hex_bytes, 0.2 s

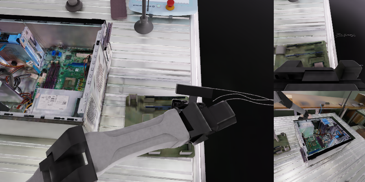R 128 655 206, 6 83 56, 99 2 -14, 42. Camera 676, -2 89 45, 100 2 0

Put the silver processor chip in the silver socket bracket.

8068028027F780180B836
